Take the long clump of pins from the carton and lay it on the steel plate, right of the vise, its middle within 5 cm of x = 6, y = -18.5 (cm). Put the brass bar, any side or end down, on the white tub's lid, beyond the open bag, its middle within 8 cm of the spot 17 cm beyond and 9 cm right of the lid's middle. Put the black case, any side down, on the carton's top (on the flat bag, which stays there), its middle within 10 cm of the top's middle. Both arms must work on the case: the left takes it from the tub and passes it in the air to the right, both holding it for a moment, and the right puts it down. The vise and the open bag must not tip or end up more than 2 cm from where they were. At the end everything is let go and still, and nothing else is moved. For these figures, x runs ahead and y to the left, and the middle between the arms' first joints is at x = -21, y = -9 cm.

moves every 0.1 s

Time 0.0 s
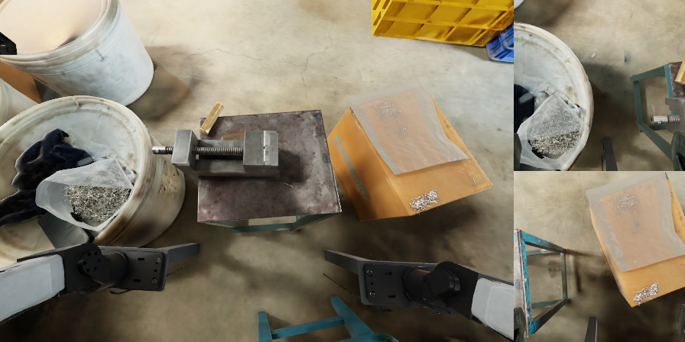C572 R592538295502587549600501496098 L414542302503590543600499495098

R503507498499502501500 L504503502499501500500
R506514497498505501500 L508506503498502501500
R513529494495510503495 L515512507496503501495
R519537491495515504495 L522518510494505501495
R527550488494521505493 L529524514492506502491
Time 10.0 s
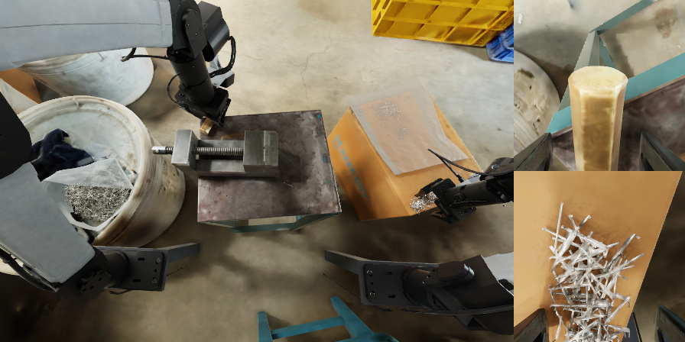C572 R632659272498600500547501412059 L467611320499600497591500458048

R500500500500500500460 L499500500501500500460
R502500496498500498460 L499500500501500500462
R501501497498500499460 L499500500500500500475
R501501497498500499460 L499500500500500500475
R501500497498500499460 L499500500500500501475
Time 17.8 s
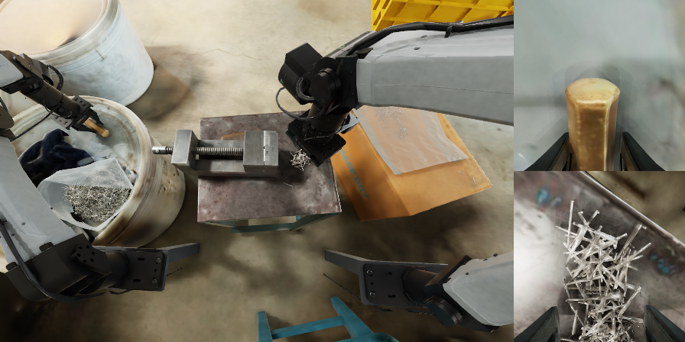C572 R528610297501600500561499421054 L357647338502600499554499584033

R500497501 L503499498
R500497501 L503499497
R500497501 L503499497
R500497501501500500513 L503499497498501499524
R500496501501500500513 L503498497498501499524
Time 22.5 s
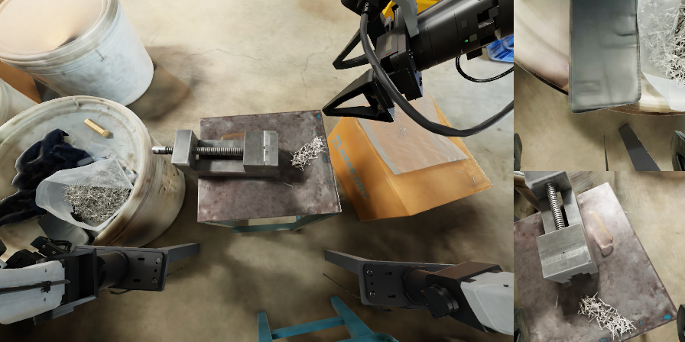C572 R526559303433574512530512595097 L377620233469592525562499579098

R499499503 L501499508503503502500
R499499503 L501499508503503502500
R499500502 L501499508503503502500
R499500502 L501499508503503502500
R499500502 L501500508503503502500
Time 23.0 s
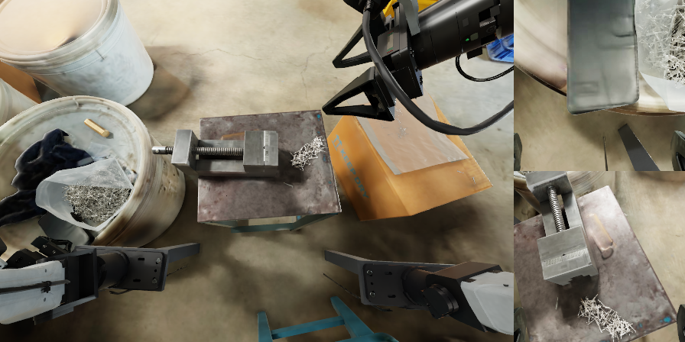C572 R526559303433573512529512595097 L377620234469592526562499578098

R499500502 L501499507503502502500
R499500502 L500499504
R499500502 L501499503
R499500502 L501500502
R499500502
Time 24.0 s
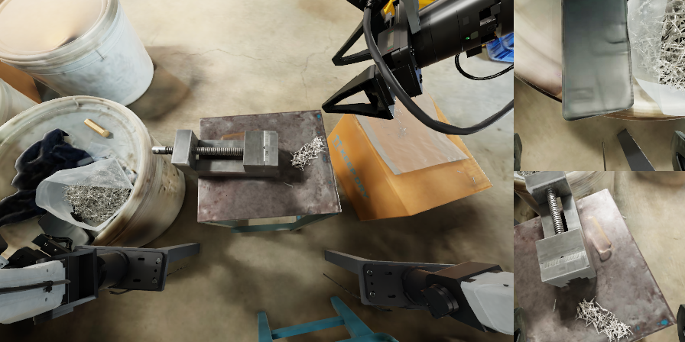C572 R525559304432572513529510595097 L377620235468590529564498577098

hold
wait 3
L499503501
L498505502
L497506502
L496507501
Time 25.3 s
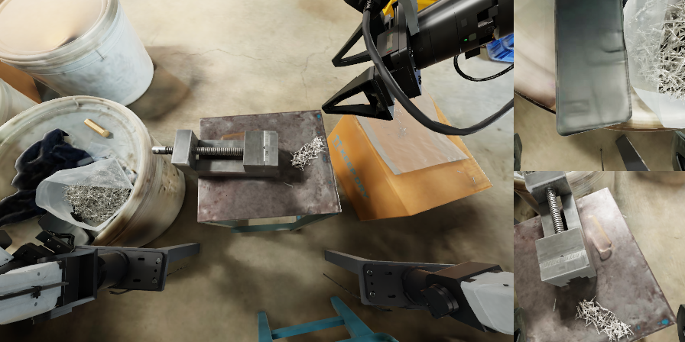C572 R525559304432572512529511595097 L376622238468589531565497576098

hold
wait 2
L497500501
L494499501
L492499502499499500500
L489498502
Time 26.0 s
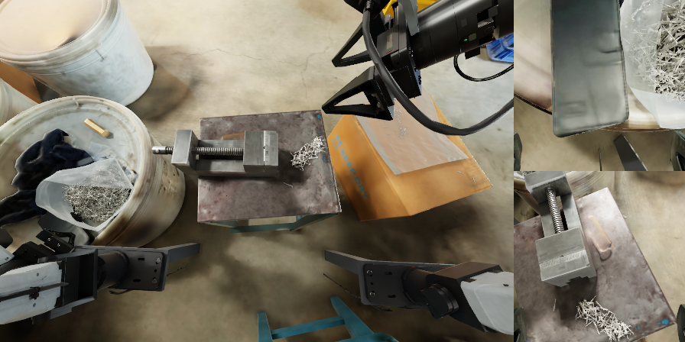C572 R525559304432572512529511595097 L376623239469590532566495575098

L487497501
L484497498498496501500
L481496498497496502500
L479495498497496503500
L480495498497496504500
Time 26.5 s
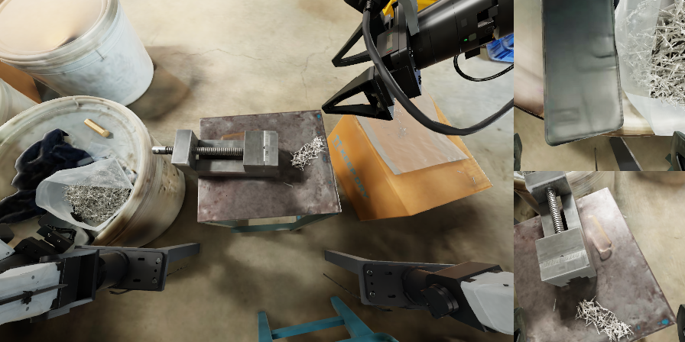C572 R525559304432572512529511595097 L375623241472590532565494575098

L481498497497496504500
L481500497497496504500
L482501497497496504500
L483501497497497504500
L485502496497497504500
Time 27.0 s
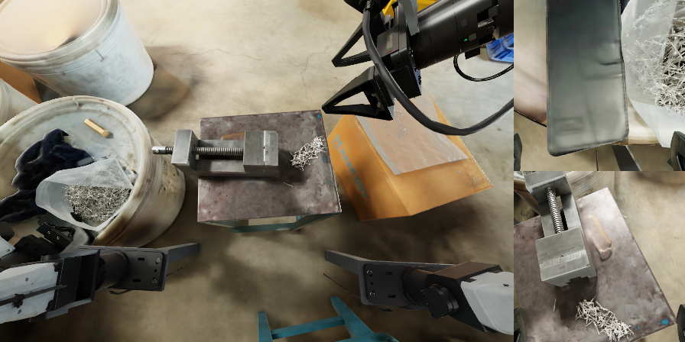C572 R525559304432572512529511595097 L373625241471591531564495577098

L487503496497497503500
L489504496498498503500
L490505496498498503500
L491505497498498503500
L492506497498498503500
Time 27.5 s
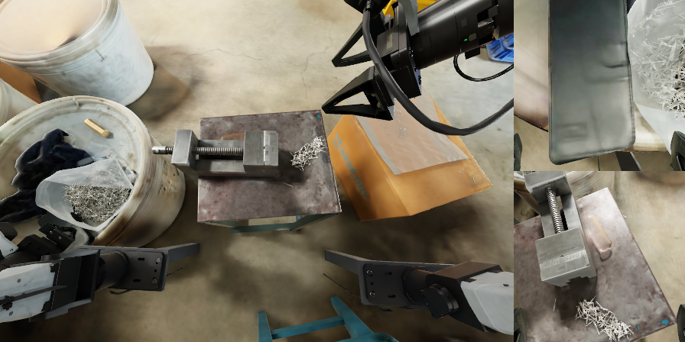C572 R525559304432572512529511595097 L372627241470591530564495577098

L492507497498498503500
L492506497498498503500
L492506497498498503500
L491506497498498503500
L492506497498498503500
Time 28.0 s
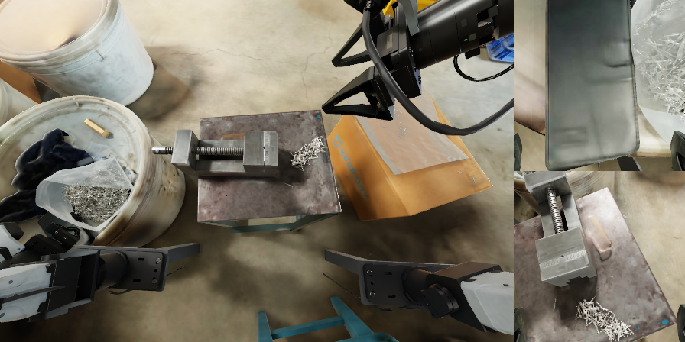C572 R525559304432572512529511595097 L372630241470591530563495577098

L492507497498498503500
L492507497498499503500
L492506497498499503500
L491506497498499503500
L491506497498499503500
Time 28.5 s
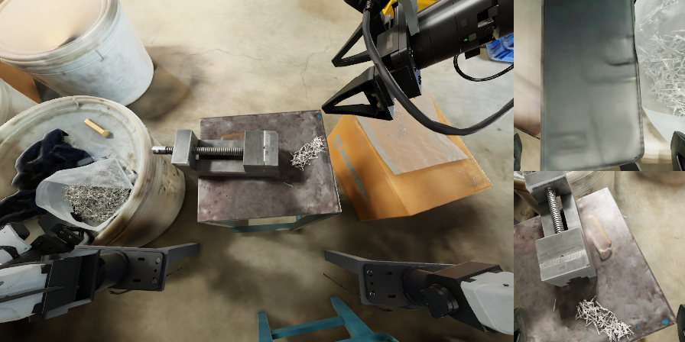C572 R525559304432572512529511595097 L371633241470591530563495577098

L492506498498499503500
L492506498498499503500
L492506498498499503500
L492506497498498503500
L492507497498498503500
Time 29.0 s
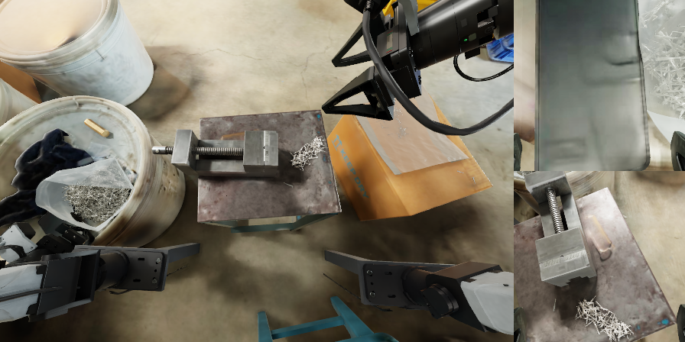C572 R525559304432572512529511595097 L371636242470590530564495577098

L492507497498498503500
L492506497498498503500
L492506497498498503500
L492507498497498503500
L493507498497499502500
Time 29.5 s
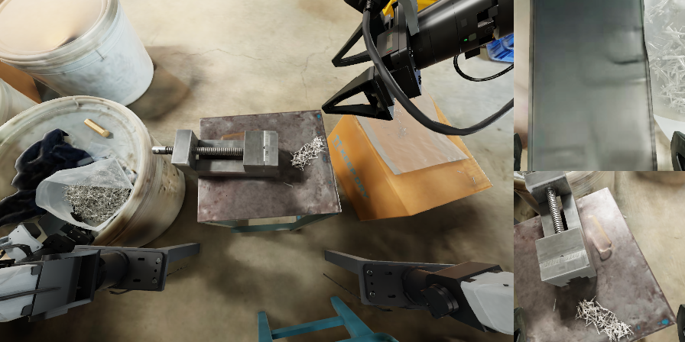C572 R525559304432572512529511595097 L371639242470590530563495577098

L492507497498499502500
L492507496498498503500
L491506496498498503500
L490506497498498504500
L490506496498498504500
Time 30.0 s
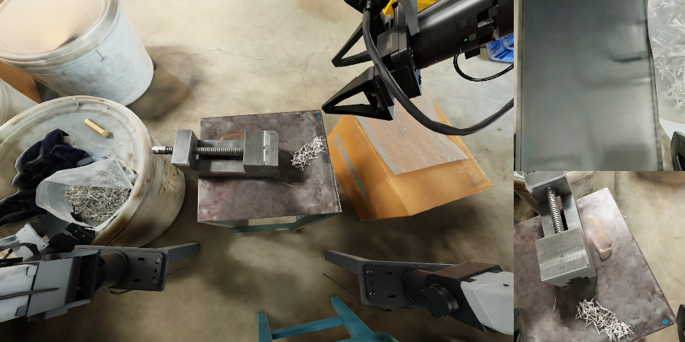C572 R525559304432572512529511595097 L371642242470591530564495577098

L492506497498498503500
L500500500500500500500
L500500500500500500500
hold
hold
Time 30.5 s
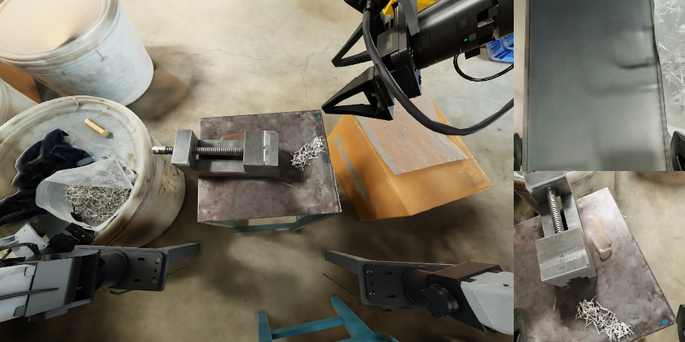C572 R525559304432572512529511595097 L370642242468590530564497577098

hold
L500500500500500500460
L500500500500500500460
L500500500500500500460
L500500500500500500460
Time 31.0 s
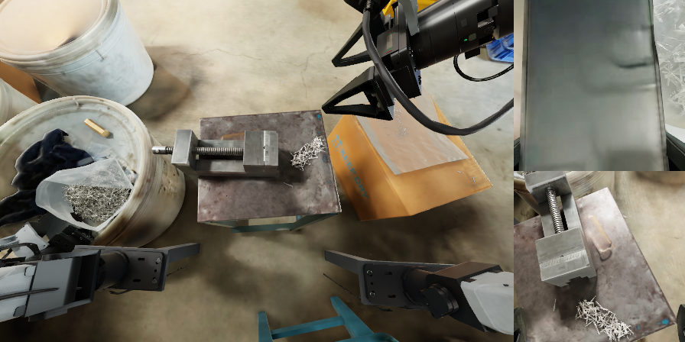C572 R525559304432572512529511595097 L370642242468590530564497577081

L500500500500500500460
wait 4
R499499500501497500500 L498493497
R499498500502495500500 L496486495
R498496501504490501500 L492474492500498501490
R498492502507487501500 L484464488500497504490
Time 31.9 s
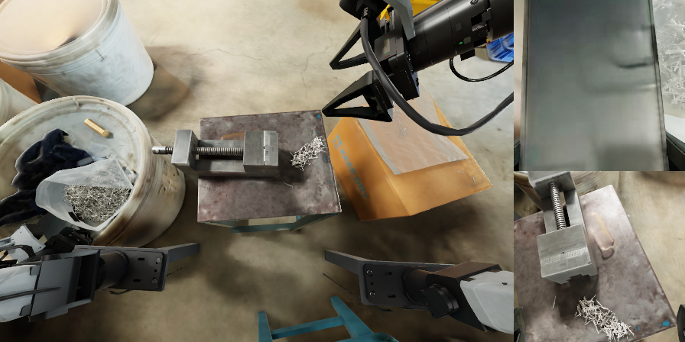C572 R525560304432573510525511596097 L372640241470591530563495577081

R497488502509484502500 L479447488501498506490
R496487500509483503500 L480435490502499506490
R497488499507485502500 L486423498504504504490
R497490498506488502500 L494418506506508502490
R498492497504492501500 L502418521507515499490
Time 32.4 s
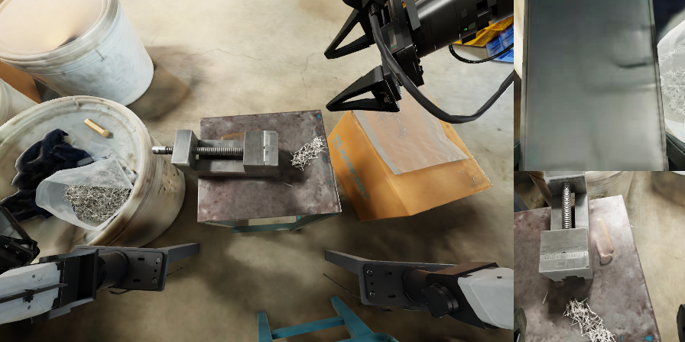C572 R524558305429571504508502600097 L362612236460587528563504578081

R499493497502495501500 L507419531508520499490
R499493499501497501500 L512430550507528498490
R499494500 L514438567507535499490
R499494500 L517453578506540499490
R499494500 L516463580506540500490
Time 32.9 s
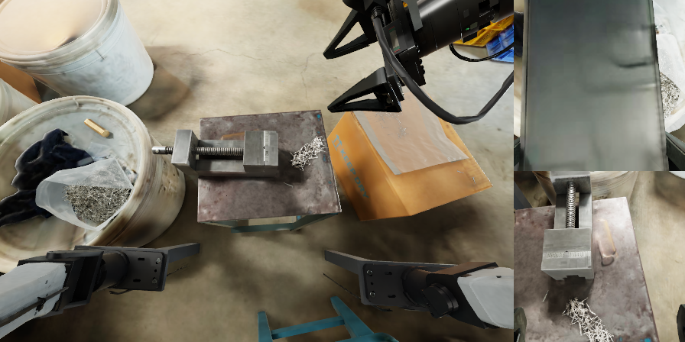C572 R524558304429571502505501600097 L367590256478587543588499547081

R499494500 L515470577506539501490
R499494500 L515471575506538502490
R499494500 L519468569507539503490
R499494500 L523466565508539504490
R499494500 L535468555508540503490
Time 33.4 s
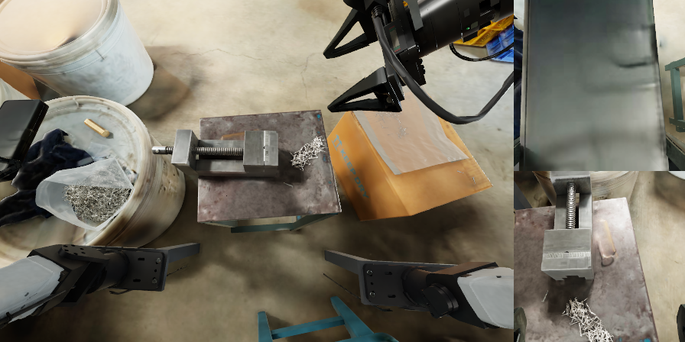C572 R524558304429570503504501600097 L376584282506588547600496496081

R499494501 L545470549508541502490
R499496501 L558472538507541500490
L567473531507541499490
L576473521507541498490
L582473515507541497490
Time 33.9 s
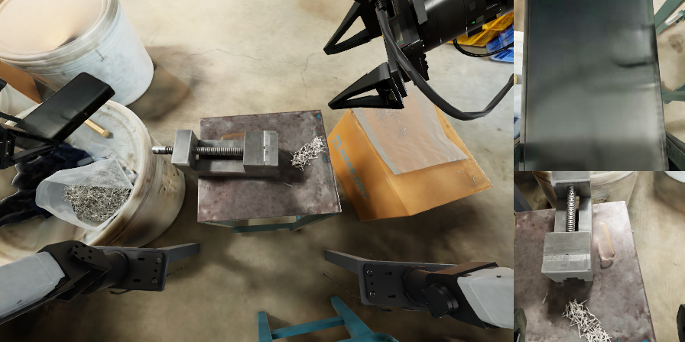C572 R524556305429570503504500600097 L400579293530588536583494444081

L585472512508540497490
L587470511509539497490
L587470512509535496490
L586472513508533495490
L586474514507528495490
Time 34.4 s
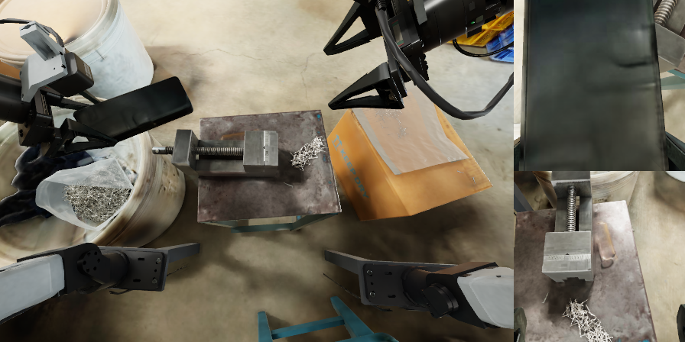C572 R524556305429570502504501600097 L434575295545588517541496409081

L586477516505525494490
L586481519504521494490
L585483522504518494490
L583484524505515494490
L582484525505513494490
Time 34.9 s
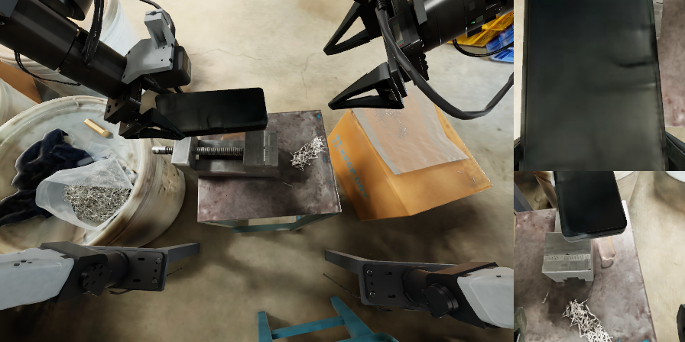C572 R524556305429570502504501600097 L467573298549587498508493401081

L572484524505510494490
L564484523505509495490
L547485519505505495490
L535485516505504495490
L521486511504501496490
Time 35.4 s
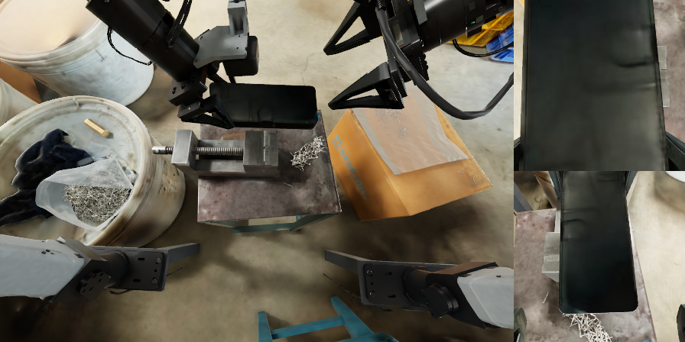C572 R524556305429570502504501600097 L487573303550586492496494400081

L514485510504500496490
L510486508504499496490
L508486507504500496490
L508486507504500496490
L509486507504500496490
L509486507504500495490
L509486507504500495490
L509486507504500495490
L509486507504500495490
L509486507504500495490
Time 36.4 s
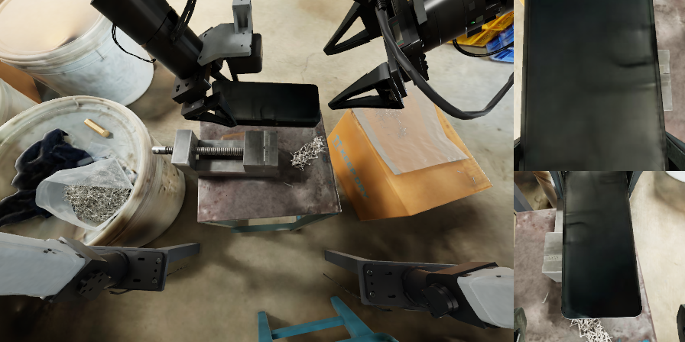C572 R524556305429570502504501600097 L488573304550587493496494400081

L509487507504500496490
L508489506503500496490
L506493503502500497490
L504497501
L503497501
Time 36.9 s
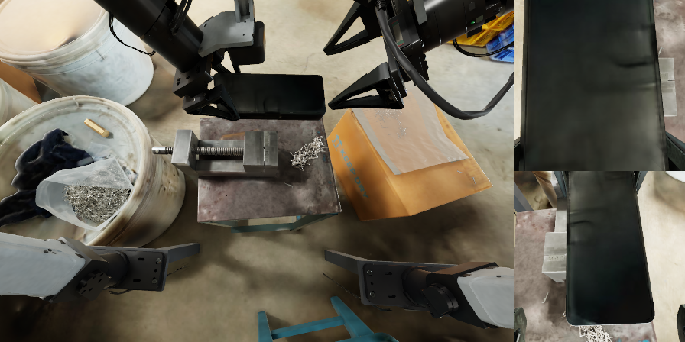C572 R524556305429570502504501600097 L489571305551586496496497400081

L503497501
L503497500
L503497501
L503497500
L503497501
L503497501
L503497500
L503497500
L503497501
R497507502 L503497501
R494514504 L503497500
R487524505500500501500 L503497500
R481534506 L503497501
R478533504 L503497500
R478526505 L503497500
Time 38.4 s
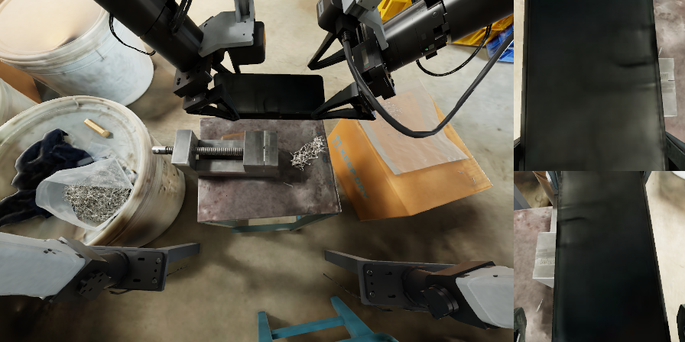C572 R519565305428569501503502600097 L489571305551586496496497400081

R482518506 L503497501
R485516505 L503497500
R490513504 L503497500
R495512503 L503497501
R499509503 L503497501
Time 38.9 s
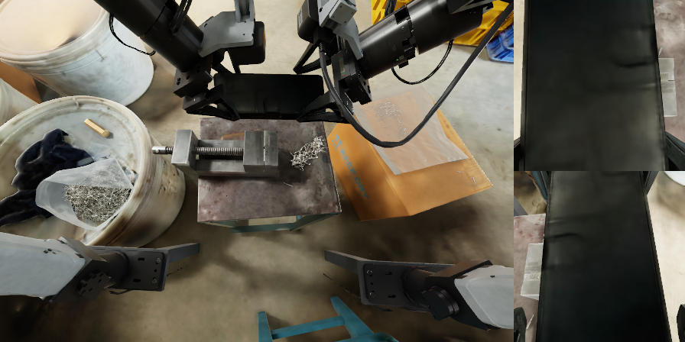C572 R515567307427568502503500600097 L489571305551586496496497400081

R500509501 L503497501
R500509500499501498460 L503497501
R500509499499501498460 L503497500
R501509500499501498460 L503497500
R501509500499501498460 L503498500
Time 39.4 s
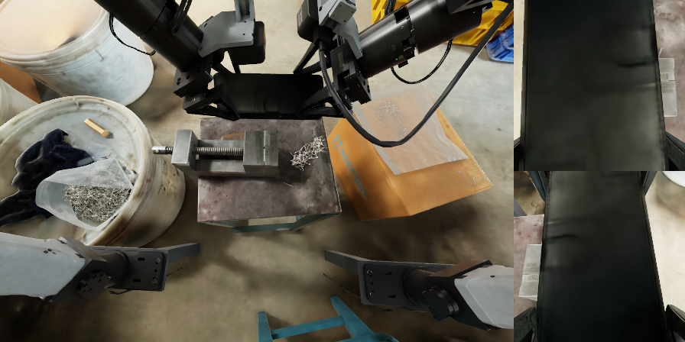C572 R514567307426568502503500600081 L489571305551586496496497400081

R501509500499501498460 L503497500
R501509499 L503497500
R501509499 L503498500
R501509500 L503498500
R501509499 L503498500
R501509500 L503497500
R501509500 L503497500
R501509499 L503498500
R501509499 L503498500
R501509500 L503498500
R501509500 L503498500
R501509499 L503498500
R501509499 L503498500
R501509499 L503498500
R501509500 L503498500
R501509500 L503498500
R501508499 L503497500
R501508499 L503497500
R501508499 L503497500
R501508499 L503497500
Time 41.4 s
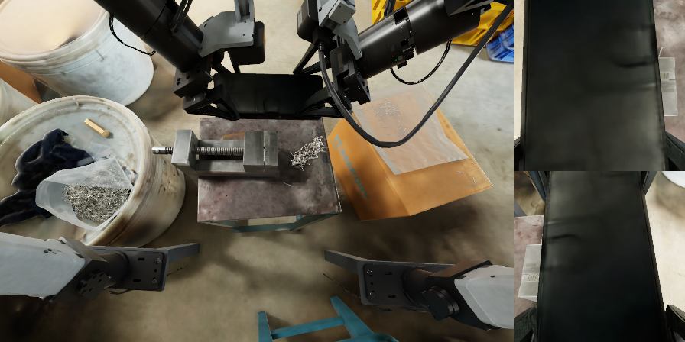C572 R514568307426567502503500600081 L489571305551586496497497400081

R501508499 L503497500
R501508499499501497490 L504497500
R502507499499501497490 L504497500
R502507499499501497490 L504497500
R502507499499501497490 L504497500
R502507499499501497490 L504497500500501497518
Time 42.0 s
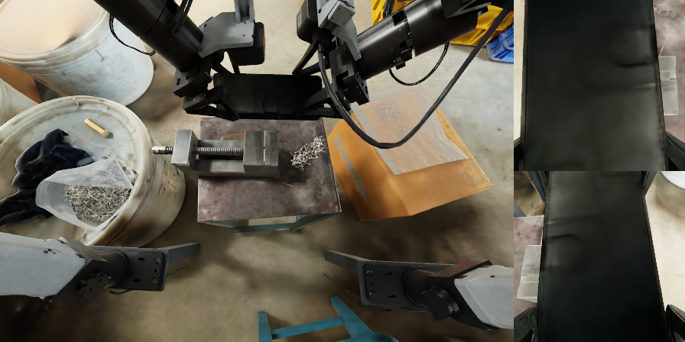C572 R514568307426567502503500600081 L489571306550586496497497400081

R502507499499501497490 L504497500500501497518
R502506499499501497490 L504497500500501497517
R499496500 L495502498499499503500
R496485502504499504490 L489506497499498507500
R494482501504499505490 L488507497498498507500
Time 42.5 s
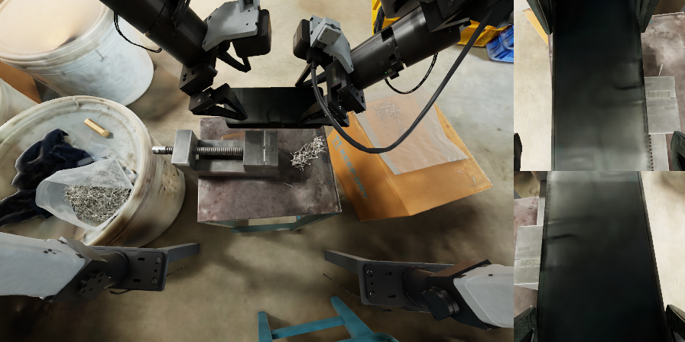C572 R516574306431573501506504600081 L493568306558581496494499400098

R494482501504498505490 L484500497499498507500
R494482501504498506490 L480494497499498507500
R494482501504498506490 L470481497498498507500
R494482501504498506490 L461471497498498507500
R502481501504498506490 L440468497497492507500
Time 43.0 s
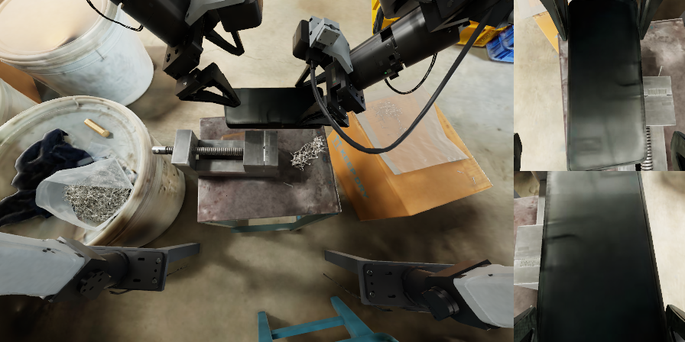C572 R516575306432573501506504600081 L489559309560580499496502400098

R510480501504498506490 L426471494496486508500
R526479500504499506490 L414482489494479508500
R540478500505501506490 L412490489493475507500
R556478501505507507490 L422500489492476506500
R565475500507511508490 L432509489490478506500
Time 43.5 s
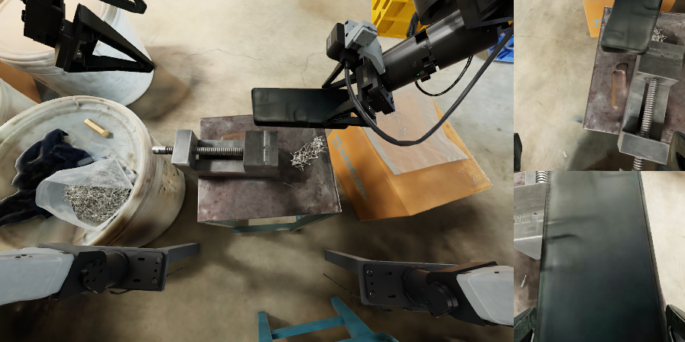C572 R529577308434575503512507599081 L462546310559579518523506403098

R570474502508518508490 L451515490489484506500
R571475505509522507490 L462517489489488505500
R569482508509524507490 L476517488489493505500
R568488511510525506490 L483517487490495505500
R568497513511524505490 L489516487490497506500
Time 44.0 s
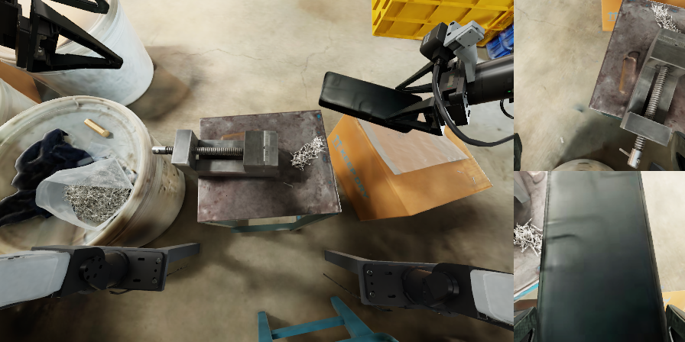C572 R563579309440576526546507588081 L451546311556579525536504407098

R568503515511523503490 L489516488491497506500
R566509516512521502490 L489516488491497506500
R566515518512519501490 L489516488491497506500
R567524519512518500490 L489516488491498506500
R568529519513517499490 L489516488491498506500
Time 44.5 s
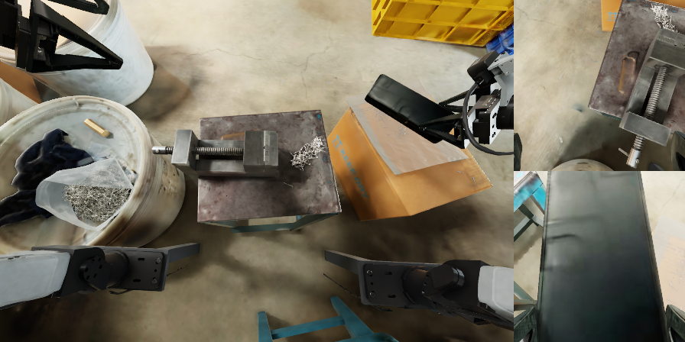C572 R594594311453575546575506566081 L451546310556579524536503407098

R569528520515517497490 L489516488491498506500
R571526522517517495490 L489516489491498506500
R574525523518518493490 L489516489491498506500
R577524524517518492490 L489515491492498506500
R575528523514517492490 L489515492493498506500
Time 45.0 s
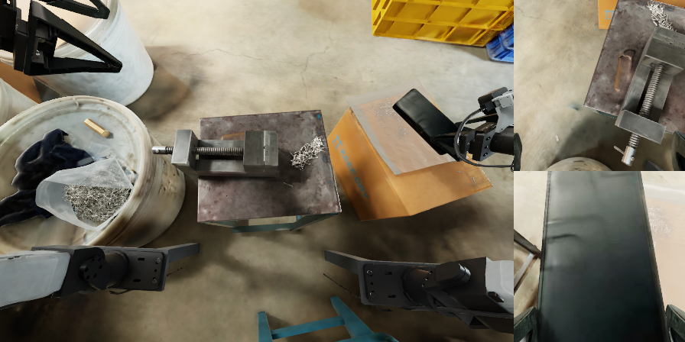C572 R620615312470574560590501545081 L451546309556579523536501407098

R574531523512516493490 L489514493494498506500
R562537523509511494490 L489514493494498506500
R553539524508507494490 L490514493494498506500
R540533522507503495490 L489514493494498506500
R531527519506501497490 L489514493494498506500
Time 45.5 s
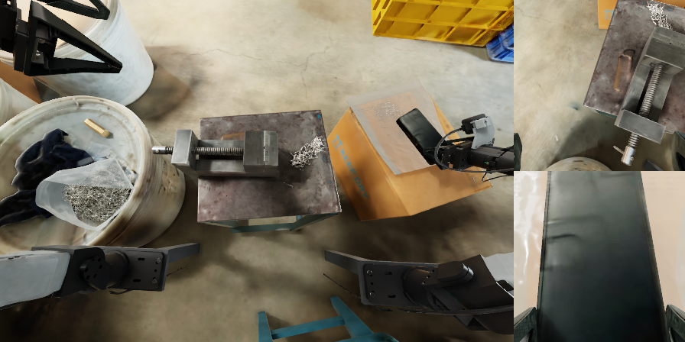C572 R635640314477576561595503532081 L451546309556580522536501407098

R525514516506500498490 L489514493494498506500
R522505516505500498490 L489514493494498506500
R519499515506499497490 L489514493494498506500
R516500512505499497490 L491512494495498505500
R512499509505499498490 L492510496496498505500
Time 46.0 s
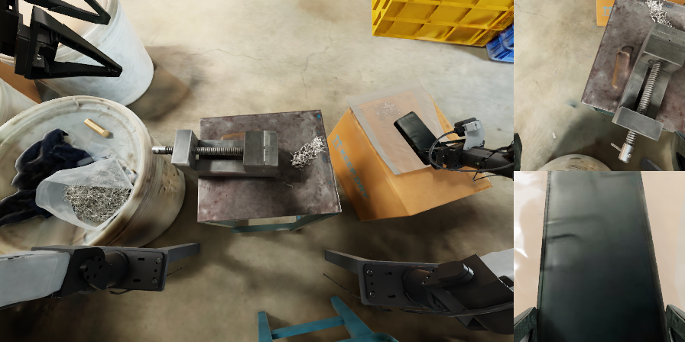C572 R638646316477576561595503532081 L450547309556580521537499407098

R510498506504500499490 L492510496496498505500
R509497505503500499490 L492509496496498505500
R509496504 L492508496497499505500
R509496504 L492509496497499505500
R509495504503500499490 L492509496497499505500
R509495504 L492508496496498504500
R509495504503500499490 L492509496496498505500
R509495504 L492508496496498505500
R509495504 L492508496497499505500
R509495504 L492508496497499504500
